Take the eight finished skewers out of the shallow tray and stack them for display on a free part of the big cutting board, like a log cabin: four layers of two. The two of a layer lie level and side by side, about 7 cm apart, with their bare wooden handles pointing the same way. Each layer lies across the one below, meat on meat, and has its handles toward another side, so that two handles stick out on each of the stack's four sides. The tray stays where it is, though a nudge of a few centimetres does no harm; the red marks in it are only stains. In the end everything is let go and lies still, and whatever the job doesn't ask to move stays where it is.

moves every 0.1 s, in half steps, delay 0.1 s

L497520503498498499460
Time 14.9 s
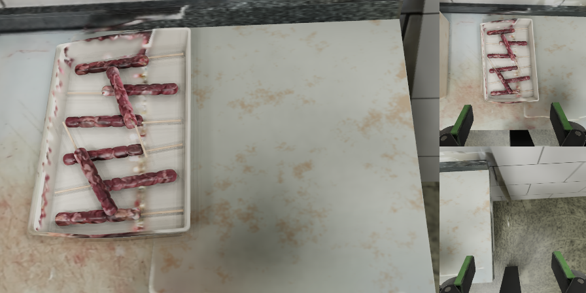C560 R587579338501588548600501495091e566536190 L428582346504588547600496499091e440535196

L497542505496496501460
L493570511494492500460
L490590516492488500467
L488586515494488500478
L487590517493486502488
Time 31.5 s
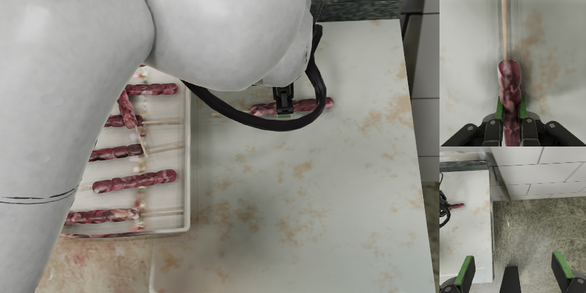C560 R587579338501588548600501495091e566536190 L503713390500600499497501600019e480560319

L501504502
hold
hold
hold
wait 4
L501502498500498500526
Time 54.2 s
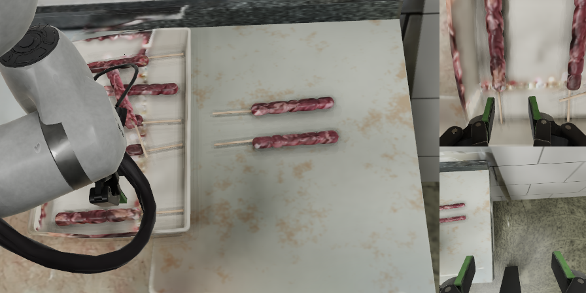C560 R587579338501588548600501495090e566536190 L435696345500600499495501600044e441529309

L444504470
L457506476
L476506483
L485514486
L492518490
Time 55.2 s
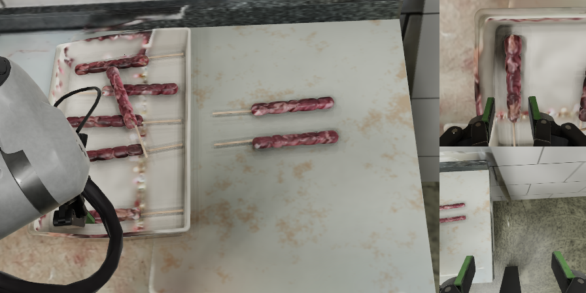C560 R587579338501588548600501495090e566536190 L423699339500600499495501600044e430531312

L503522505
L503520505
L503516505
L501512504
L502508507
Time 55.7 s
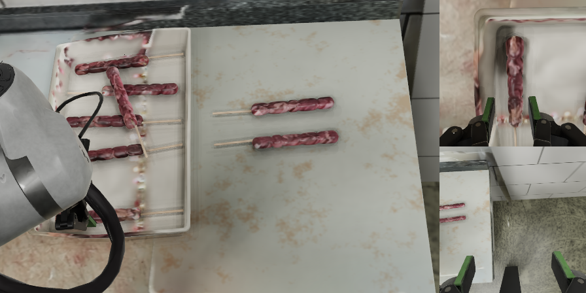C560 R587579338501588548600501495090e566536190 L423701339500600499495501600044e428534314

L502504507
L501504504
hold
hold
hold
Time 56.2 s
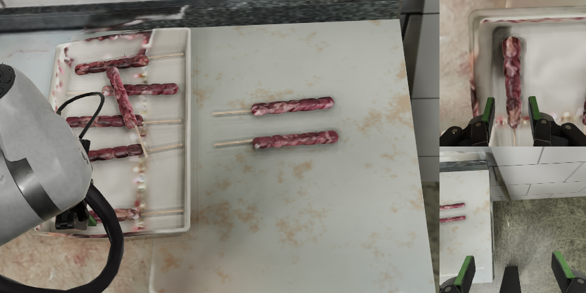C560 R587579338501588548600501495090e566536190 L423702339500600500497500600044e427534314

hold
hold
hold
hold
hold
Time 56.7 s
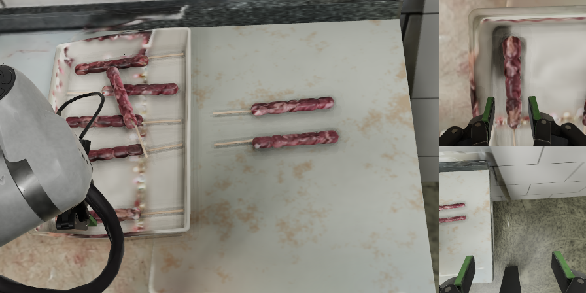C560 R587579338501588548600501495090e566536190 L423702339500600500496500600044e427535315

hold
L499514502
L499526504
L499532504
L499536502
L499536502
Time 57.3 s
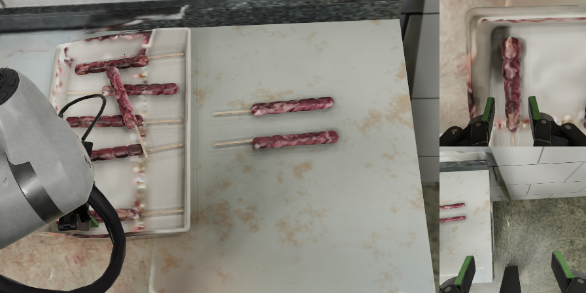C560 R587579338501588548600501495090e566536190 L423705340500600500496500600044e427537316

L499532502
L499528502
L499526502
L498524501
L498522501
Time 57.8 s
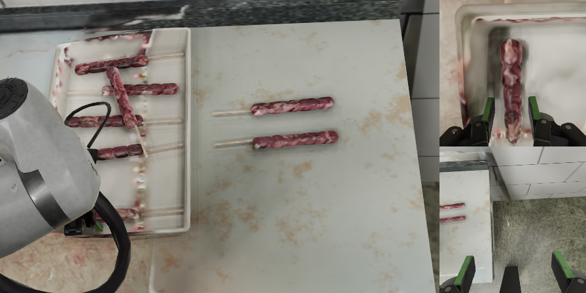C560 R587579338501588548600501495090e566536190 L423710340500600500496500600044e425542320

L498516501
L498510501
L498506501
hold
hold
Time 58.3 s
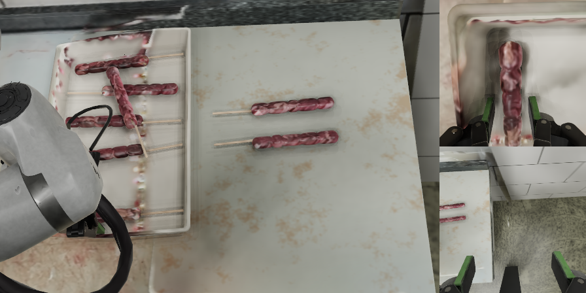C560 R587579338501588548600501495090e566536190 L423712340500600500496500600044e424544322

hold
hold
hold
hold
L500500500500500500460
L500498500500500500460
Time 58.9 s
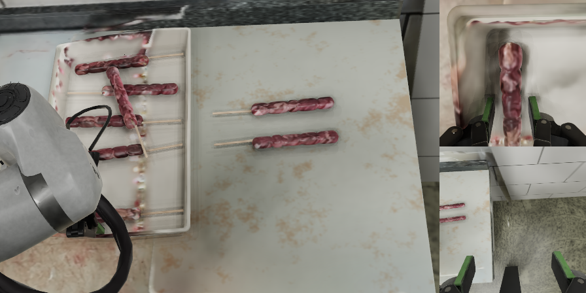C560 R587579338501588548600501495090e566536190 L423712340500600500496500600043e424544322

L500498500500500500460
L500498500500500500470
L500498500498500499478
L500498500498500499479
L500476500498500499479
L501456498
L501416498498504499490
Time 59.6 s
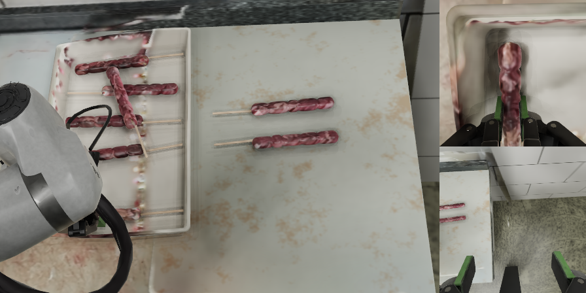C560 R587579338501588548600501495090e566536190 L423712340500600500496500600021e425543321

L503378495498506499490
L538360504498522501490
L573356515498536501490
L600386521498542501490
L612418522498542499490
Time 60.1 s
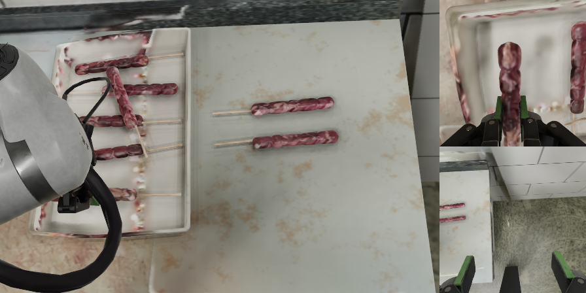C560 R587579338501588548600501495090e566536190 L427697345500600501506499600021e433531311

L604448515496540499490
L591470514496538501490
L584482520496540501490
L576486526496536501490
L579488531496538501490
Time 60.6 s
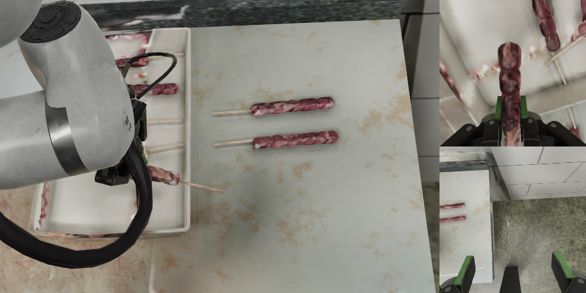C560 R587579338501588548600501495090e566536190 L446689351500600501532499595021e447525304

L580492534496540501490
L570494531496536501490
L572498532496538501490
L574502534495542503490
L566502530495538503490
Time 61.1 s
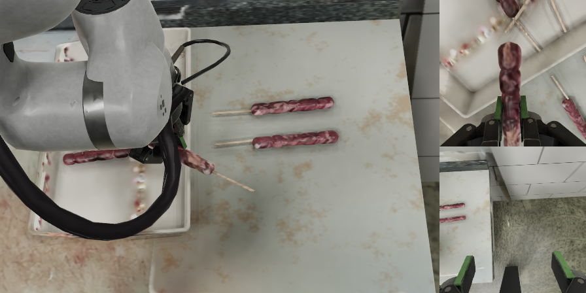C560 R587579338501588548600501495090e566536190 L461688357501600501553498585021e453525303

L572504532497540503490
L576504535497542503490
L566504530495538503490
L572502534495540503490
L578502535495542503490
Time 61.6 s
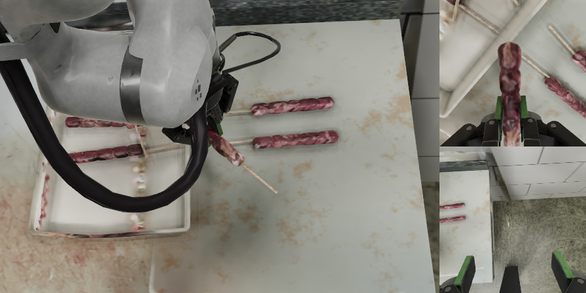C560 R587579338501588548600501495090e566536190 L475688363501600502572498569021e458528305

L572502532495538503490
L576504533497538503490
L580504534497540503490
L575504530497538503490
L580508534495540503490
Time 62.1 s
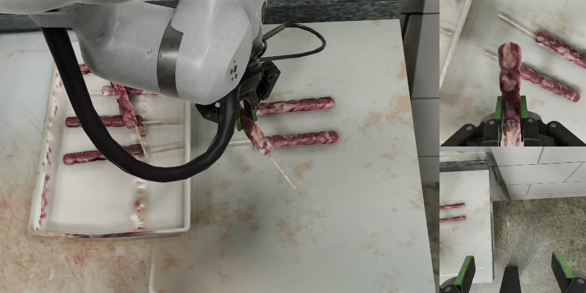C560 R587579338501588548600501495090e566536190 L490688370501600502588498548021e462531307

L582510534495540505490
L579512536495538505490
L581524536497538505490
L583532537497540503490
L578538535497538505490
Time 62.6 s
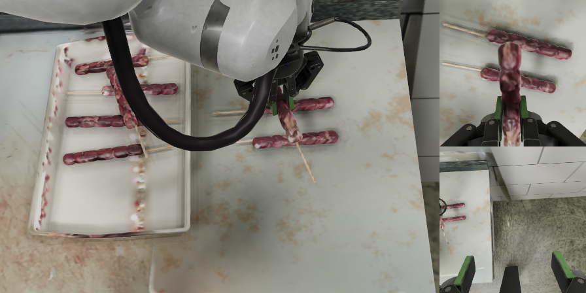C560 R587579338501588548600501495090e566536190 L504689376501600501596498529021e467536310

L565548530497534505490
L549552526497528505490
L538552521497524505490
L524538513497516505490
L514532508497514505490
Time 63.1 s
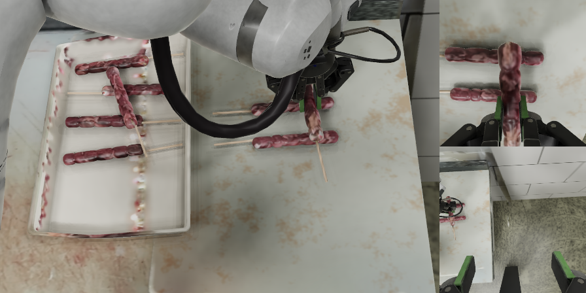C560 R587579338501588548600501495090e566536190 L514697381501600501599498511021e471545316

L509526505497512505490
L508524502497512503490
L506522500497512503490
L506516500499510504490
L504516499499506504490
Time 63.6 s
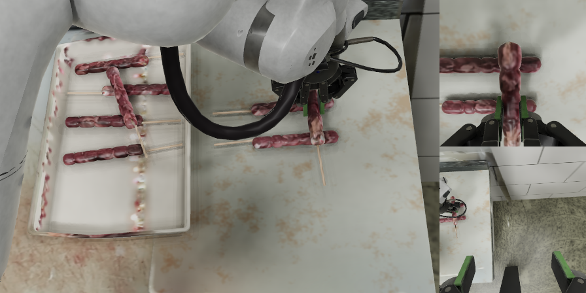C560 R587579338501588548600501495090e566536190 L516702382501600500600499506021e473550318

L504516501
L504518501
L504516501
L504510501
L504504501
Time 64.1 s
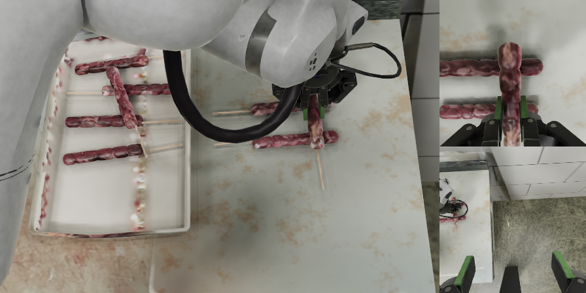C560 R587579338501588548600501495090e566536190 L516705381501600500600499505021e473552319

L503500503
L504500501
hold
hold
hold
hold
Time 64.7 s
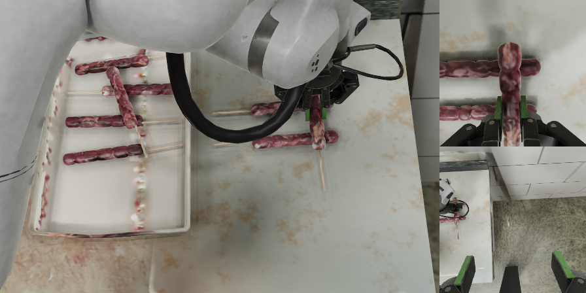C560 R587579338501588548600501495090e566536190 L517705381500600500600500504021e474553319

L495500503
L495500503
L496500501
hold
hold
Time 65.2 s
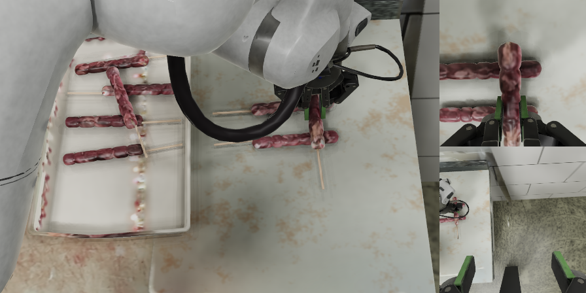C560 R587579338501588548600501495090e566536190 L516706382500600501600500504021e475553319

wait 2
L501504498
L501510498
L501510498
L501514498
L502514499
L502510501
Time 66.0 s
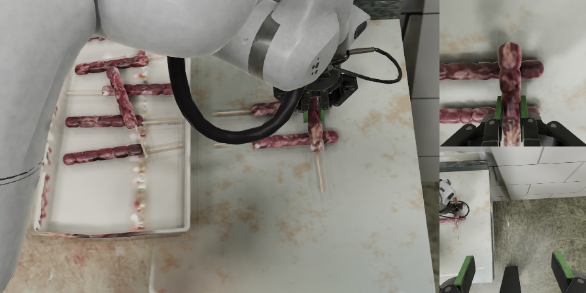C560 R587579338501588548600501495090e566536190 L516707381499600500600501504021e475554320

L504506501
L503504503
L503500503
hold
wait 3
L500500500500500500523
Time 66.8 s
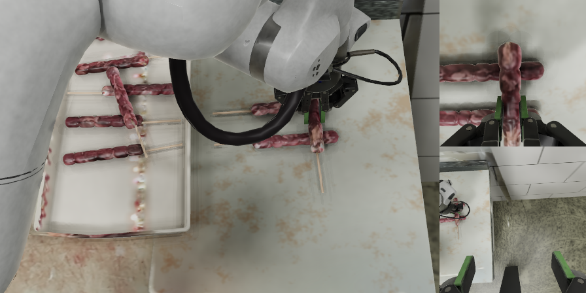C560 R587579338501588548600501495090e566536190 L516708381499600500600501504021e475555320

L500500500500500500523
L500500500500500500523
L500500500500500500514
L500478500
L500458500
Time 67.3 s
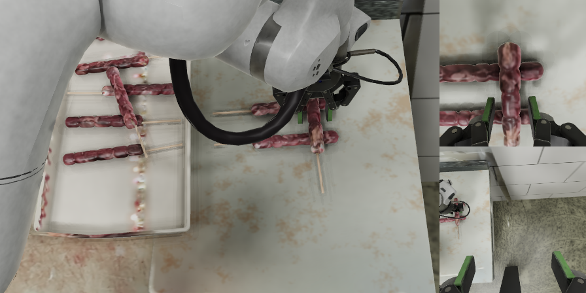C560 R587579338501588548600501495090e566536190 L516708382499600500600501503044e475554320

L477428502500496500500
L454402502498494499500
L422408498496490501500
L399424492494488500500
L386444486492488500500
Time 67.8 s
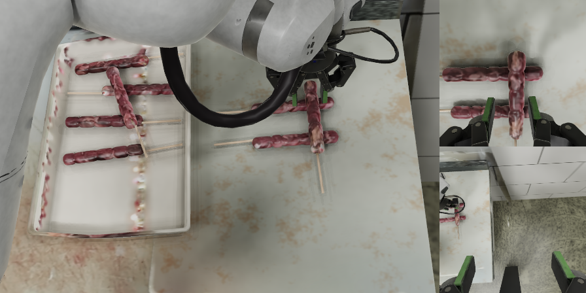C560 R587579338501588548600501495090e566536190 L510697387499600502600501507044e471548318

L406464479492490498500
L411474478492490498500
L414480481494490498500
L409482486495488497500
L423482486495490497500
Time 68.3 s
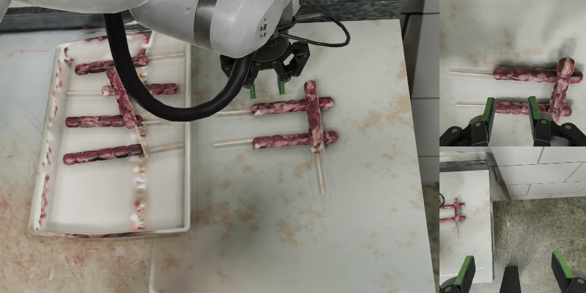C560 R587579338501588548600501495090e566536190 L495695388498600500599502512044e464543318

L420482489495490495500
L415482492497488495500
L409482492497488495500
L426482491497490495500
L423482492499490496500
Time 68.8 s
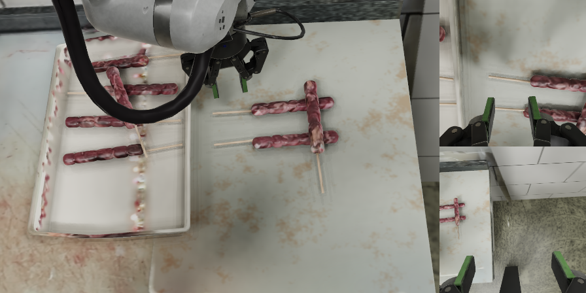C560 R587579338501588548600501495090e566536190 L479695390498600498598502518044e457542319

L421482493499488496500
L412482495499486496500
L427484493499490496500
L425484492499490496500
L423484494497488495500
